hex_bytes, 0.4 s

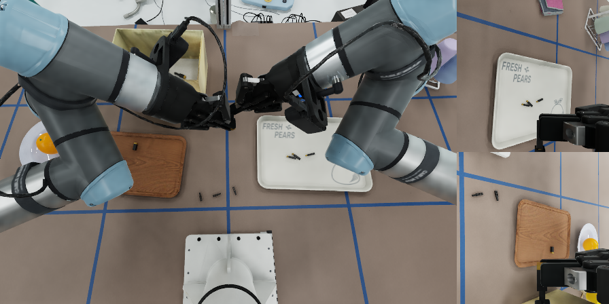R 16 375 219, -71 71 -1, -71 -71 -1, 5. L 1 375 181, 71 71 1, 71 -71 2, 10. Camera 648, 0 95 30, 100 0 0

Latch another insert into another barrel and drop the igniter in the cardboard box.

80D7FD802800800800FEC80F8027FA800800800FFF
